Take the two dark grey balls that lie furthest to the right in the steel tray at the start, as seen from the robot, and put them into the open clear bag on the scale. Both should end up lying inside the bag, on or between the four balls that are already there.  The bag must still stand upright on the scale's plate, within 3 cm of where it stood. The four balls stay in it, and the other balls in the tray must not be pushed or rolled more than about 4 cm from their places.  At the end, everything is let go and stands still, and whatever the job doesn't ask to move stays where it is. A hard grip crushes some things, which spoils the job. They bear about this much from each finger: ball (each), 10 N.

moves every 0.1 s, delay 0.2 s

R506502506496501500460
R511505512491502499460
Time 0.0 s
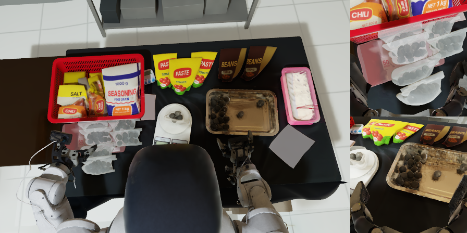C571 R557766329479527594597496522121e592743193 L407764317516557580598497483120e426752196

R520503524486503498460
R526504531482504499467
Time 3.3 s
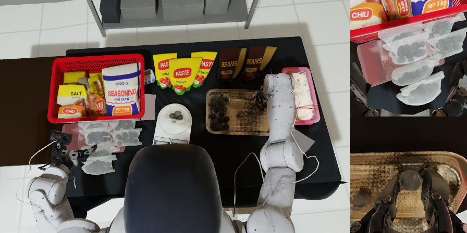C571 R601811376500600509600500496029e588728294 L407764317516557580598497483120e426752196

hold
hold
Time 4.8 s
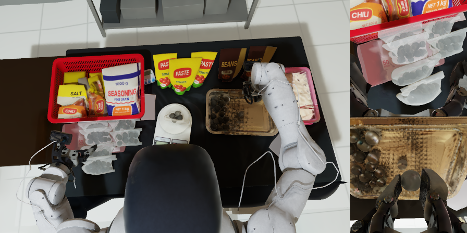C571 R577784371500600508600500499027e600720291 L407764317516557580598497483120e426752196

R445500489499497500500
R446500490
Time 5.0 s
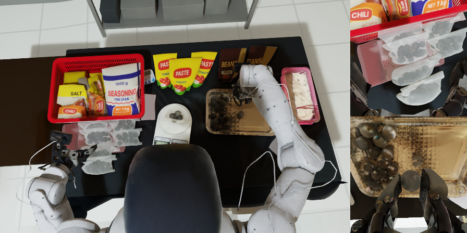C571 R566784369500600507600500500027e598720292 L407764317516557580598497483120e426752196

R445500490499497500500
R445500489499497500500
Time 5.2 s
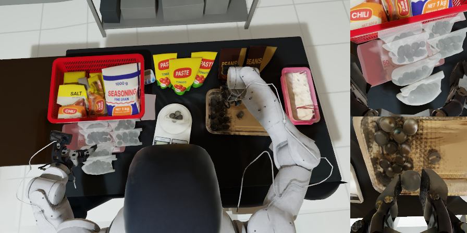C571 R555784367501600507600499501027e595719295 L407764317516557580598497483120e426752196

R445499489
R445499489499498501500
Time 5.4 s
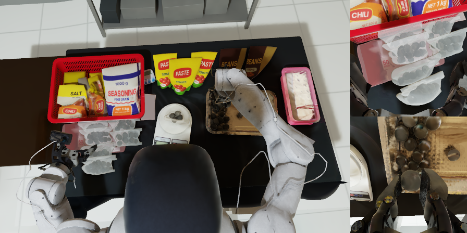C571 R544785365501600506600499502027e590719297 L407764317516557580598497483120e426752196

R445500489499497501500
R447500490e467490513
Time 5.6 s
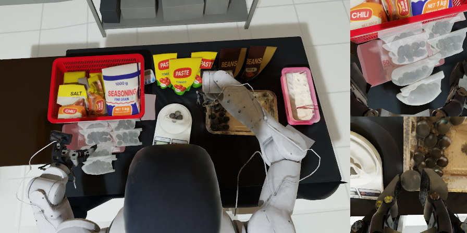C571 R533784363500600506600500504027e585719300 L407764317516557580598497483120e426752196

R452500491499498499500e469488512
R460499494
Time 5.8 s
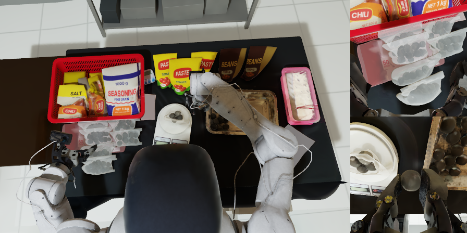C571 R521785360499600504600501505027e578718302 L407764317516557580598497483120e426752196

R469500495
R477500496
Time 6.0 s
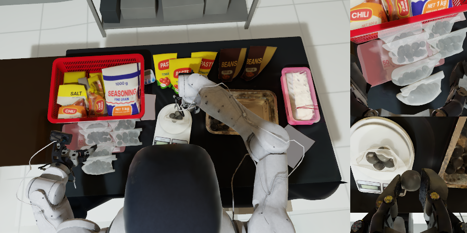C571 R513785359500600504600500506027e572716304 L407764317516557580598497483120e426752196

R490500499e492492503
R497499501e498492503
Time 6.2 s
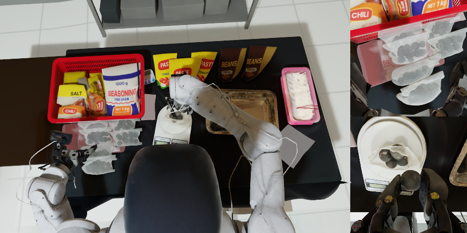C571 R508785357500600504600500506027e568716304 L407764317516557580598497483120e426752196

R503499503
R501499502
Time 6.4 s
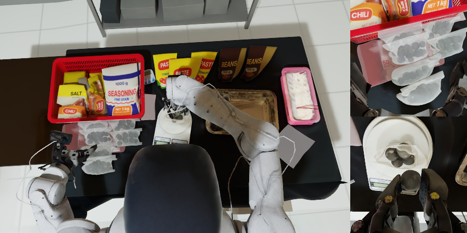C571 R506785357500600504600500507027e567715305 L407764317516557580598497483120e426752196

R501500501
hold
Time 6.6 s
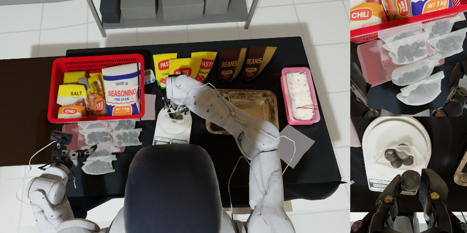C571 R507785357500600504600499506027e567715305 L407764317516557580598497483120e426752196

hold
R501508501
R501515501
R500520499
R499520499
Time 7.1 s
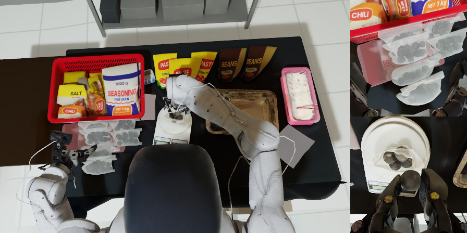C571 R507787358501600505600499506027e567716305 L407764317516557580598497483120e426752196

R499517499e497500500
R498513498e498497501
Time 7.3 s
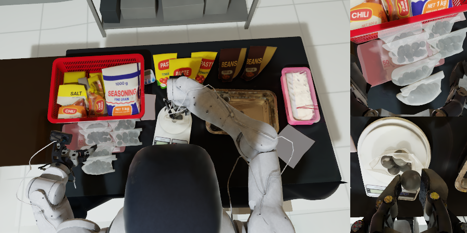C571 R507791358501600505600499506027e566717304 L407764317516557580598497483120e426752196

R501506501
hold
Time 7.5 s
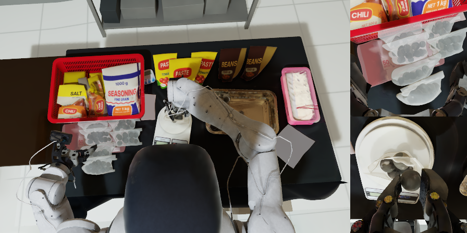C571 R507794358500600504600500506027e566717304 L407764317516557580598497483120e426752196

hold
hold
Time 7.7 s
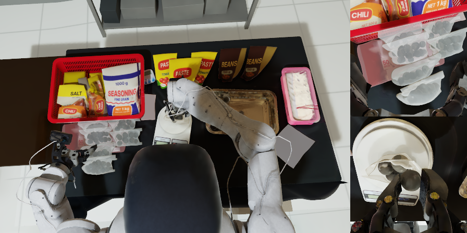C571 R507795358501600505600499506027e566717304 L407764317516557580598497483120e426752196

hold
R499499499499499501529
R500498499499499501529
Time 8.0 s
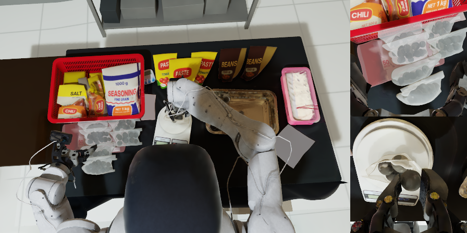C571 R507795358500600505600499506027e565717304 L407764317516557580598497483120e426752196

R501490500500500500518
R501481501
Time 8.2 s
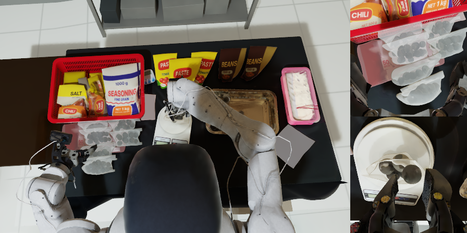C571 R507795358500600504600500507052e566717304 L407764317516557580598497483120e426752196

R511474502
R522470502e525474504
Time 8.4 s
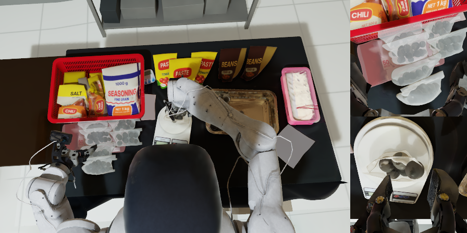C571 R507791358500600504600500507055e567715305 L407764317516557580598497483120e426752196

R541480505e538478499
R555491508503500499500
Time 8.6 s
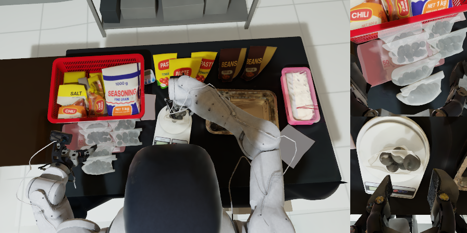C571 R511786357499600503600501507055e572711305 L407764317516557580598497483120e426752196

R561499505
R559499503
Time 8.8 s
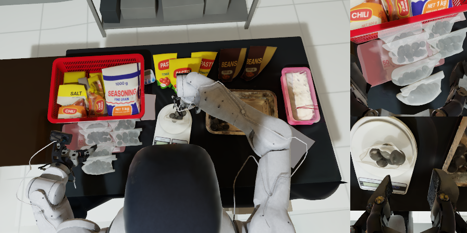C571 R522784359500600505600500507055e580708304 L407764317516557580598497483120e426752196

R559499504502500500500
R560500505
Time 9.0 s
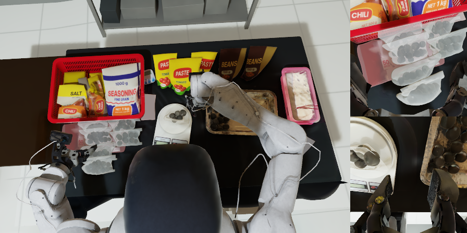C571 R533784360500600505600500507055e589708301 L407764317516557580598497483120e426752196

R559500504e534490482
R559499504501501500500e531490481
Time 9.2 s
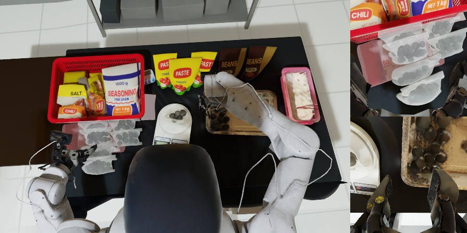C571 R545784361500600506600500507055e597707298 L407764317516557580598497483120e426752196

R558505504
R556514504502501500500
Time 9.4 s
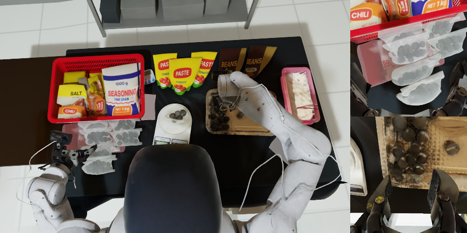C571 R557784362499600507600500507055e603705294 L407764317516557580598497483120e426752196

R543528502
R530538499
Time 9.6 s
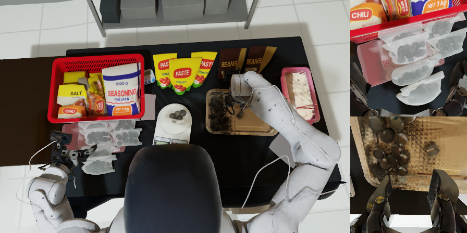C571 R568786363499600509600500507055e607705291 L407764317516557580598497483120e426752196

R514535497
R506527497
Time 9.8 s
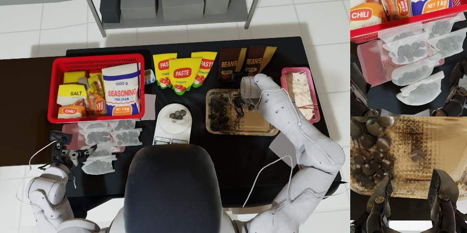C571 R575793364499600510600500507055e609708289 L407764317516557580598497483120e426752196

R500514498
R500505498
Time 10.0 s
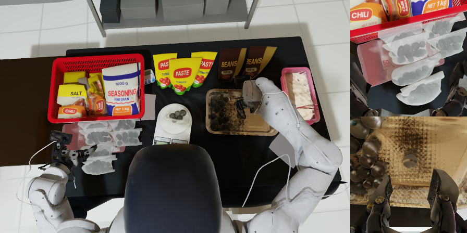C571 R576798363500600509600500506055e608710289 L407764317516557580598497483120e426752196

hold
hold
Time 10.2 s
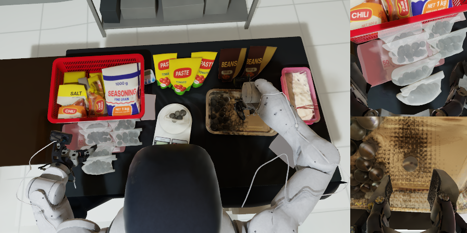C571 R576800363500600509600500506055e608710289 L407764317516557580598497483120e426752196

R499509500500500500495
R499518500500500500495
R499524498500499500492
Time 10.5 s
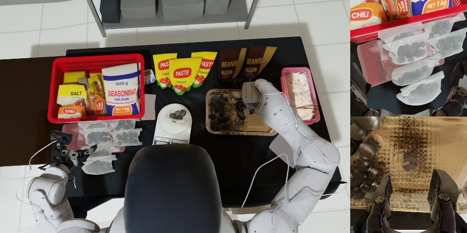C571 R576801363500600510600500506053e607711289 L407764317516557580598497483120e426752196

R500524498500500500492
R500520498499500500492
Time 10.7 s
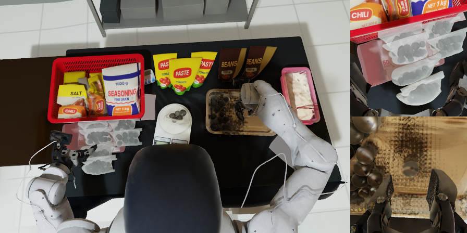C571 R576805364500599510600500507048e606713289 L407764317516557580598497483120e426752196

R500515498499500500492
R500508499500500500492
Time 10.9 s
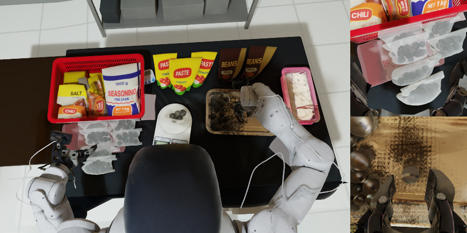C571 R576809363500600510600500507042e605715290 L407764317516557580598497483120e426752196

R500503499500500500492
R499501499500500500492
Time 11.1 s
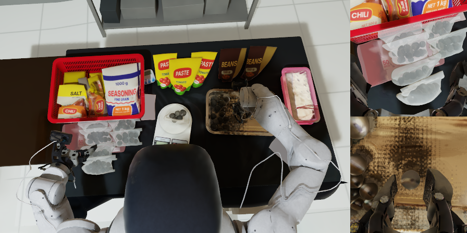C571 R576811363500600510600500506037e605715290 L407764317516557580598497483120e426752196

R499501499499500500492
R500501499499500500492
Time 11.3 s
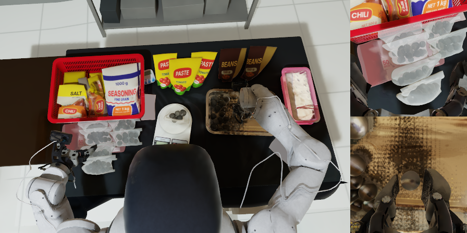C571 R576811363500600510600500506031e604716290 L407764317516557580598497483120e426752196

R500500499500500500494
hold
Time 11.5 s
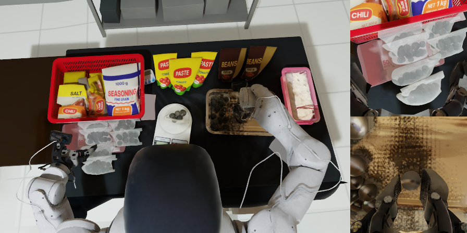C571 R576811363500600509600500506026e604716290 L407764317516557580598497483120e426752196

hold
hold
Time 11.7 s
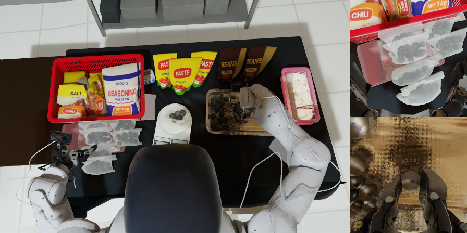C571 R576811363500600509600500507025e604716290 L407764317516557580598497483120e426752196

hold
R501491500
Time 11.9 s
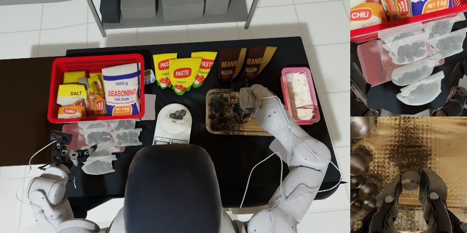C571 R576811363500600509600500507025e605715290 L407764317516557580598497483120e426752196

R501483500
R498467502
R496457502500499500500
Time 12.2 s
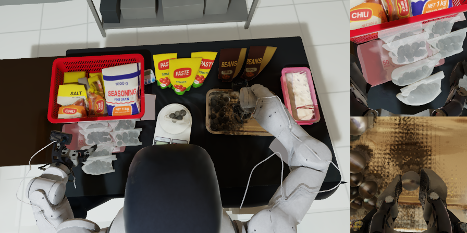C571 R576808362500600509600500506025e606714289 L407764317516557580598497483120e426752196

R485450503
R475448503500500500500
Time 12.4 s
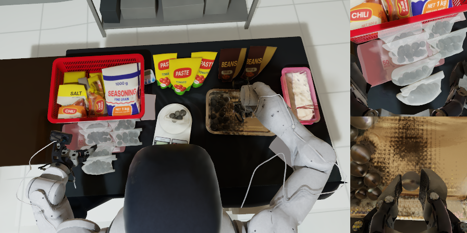C571 R576801362500600507600499506025e607711289 L407764317516557580598497483120e426752196

R458460501
R448472501
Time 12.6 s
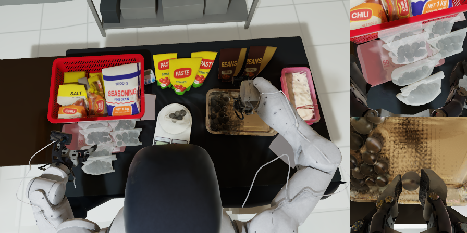C571 R571791361500600506600499505025e607707290 L407764317516557580598497483120e426752196

R441486498
R441493498500498501500
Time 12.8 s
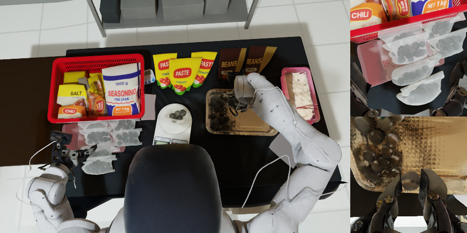C571 R561786361501600507600499505025e604705293 L407764317516557580598497483120e426752196

R440498496
R441500497
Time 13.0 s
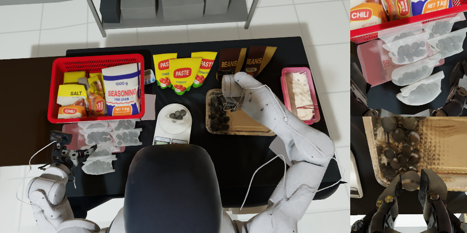C571 R550784361500600507600499506025e599705296 L407764317516557580598497483120e426752196

R440501496499499500500
R440500496
